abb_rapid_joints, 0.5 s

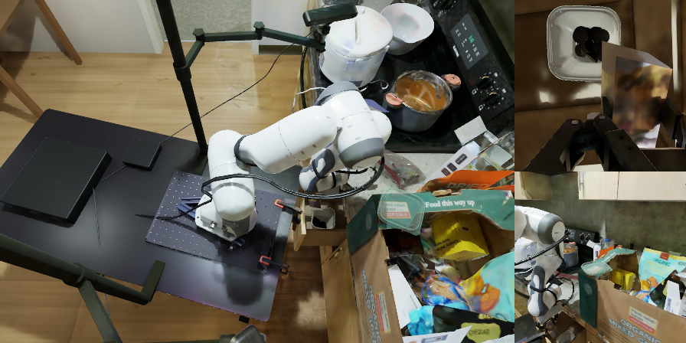R joints 24 53 10 -129 -92 163 25, 277 260 277, 7 -13 -99, -99 -11 -5, 50. Camera 161 -354 1513, -12 47 -88, 97 24 0
MoveAbsJ [23.6,53.1,10.2,-128.6,-91.9,163.4,25.0], vmax, fine, tool0;
g_MoveTo 49.6;

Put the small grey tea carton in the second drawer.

MoveAbsJ [23.4,54.9,10.3,-127.0,-91.5,163.9,24.0], vmax, fine, tool0;
g_MoveTo 12.5;
